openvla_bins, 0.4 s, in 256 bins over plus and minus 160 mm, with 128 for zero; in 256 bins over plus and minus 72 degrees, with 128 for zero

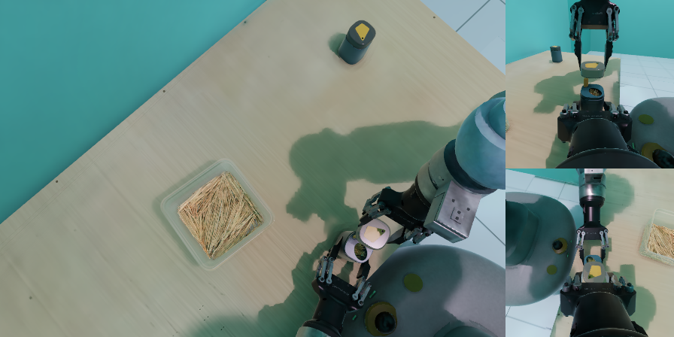R 215 113 632, -19 47 86, -85 -52 10, 53. L 198 156 703, 45 -66 59, 86 50 -9, 55. Camera 756, 0 -19 -98

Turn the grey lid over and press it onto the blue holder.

119 145 136 128 128 128 73 128 128 128 128 128 128 73
